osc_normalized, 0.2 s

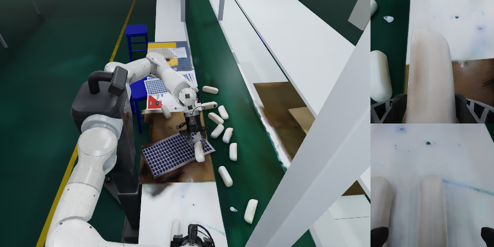R 293 -380 70, 10 60 -80, 99 -17 0, 82. L 358 7 129, 13 -62 -77, -98 3 -19, 38. Camera 245 -683 995, 5 70 -71, 100 -7 0

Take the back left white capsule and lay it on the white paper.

[0.000, 0.000, 0.000, 0.000, 0.000, 0.000, -1.00, -0.025, -0.020, 0.002, 0.060, -0.046, -0.059, 0.45]
